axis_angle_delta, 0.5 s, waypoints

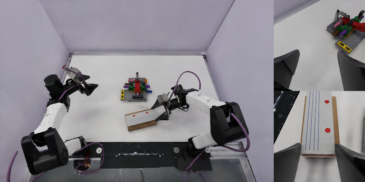R 190 -101 93, -23 91 -35, 97 24 -1, 66. L 343 261 207, 70 -70 -14, -71 -71 0, 80. Camera -109 13 853, 51 -1 -86, -1 -100 1

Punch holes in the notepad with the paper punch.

right position: 10.0 0.5 0.7; rotation: 0.09 -0.18 -0.98 13.7; gripper: 2.5
left position: 0.0 0.0 0.0; gripper: 8.1
